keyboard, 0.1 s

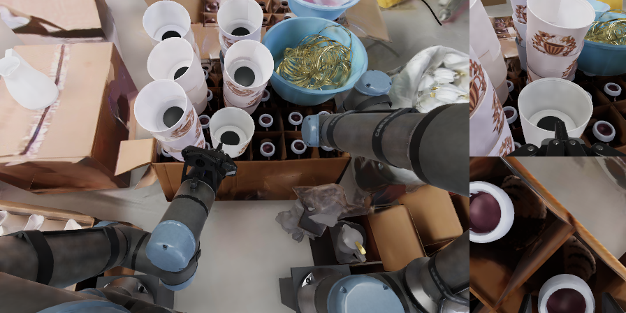R 350 771 417, 0 100 0, 75 0 -67, 70. L -28 577 295, 23 47 85, 97 0 -26, 0. Camera 1151, 2 90 43, 100 -2 0

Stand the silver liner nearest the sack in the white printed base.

R> x40
